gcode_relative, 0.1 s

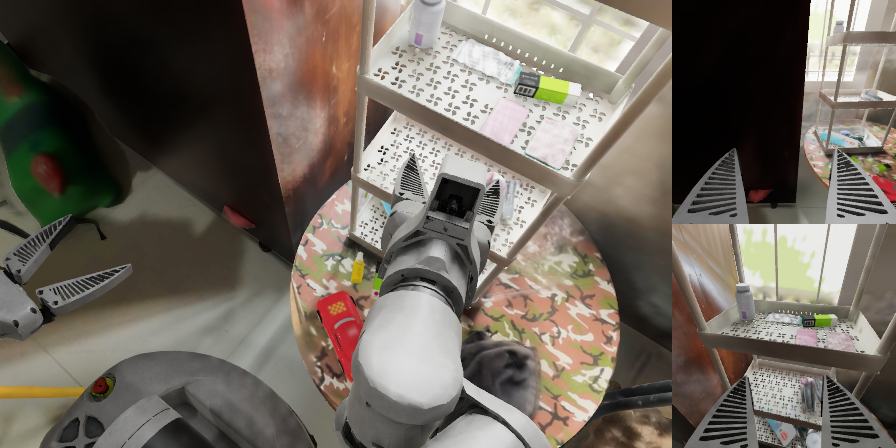R 655 -133 511, 82 23 -52, 27 -96 1, 92. L 341 255 349, 93 -2 -36, -2 -100 1, 119. Camera 329 -198 1019, 34 25 -90, 59 -81 0

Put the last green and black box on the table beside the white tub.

T1 G91 G1 X8.7 Y-1.4 Z13.1 A-0.2 B-0.3 C-0.5 S101.7
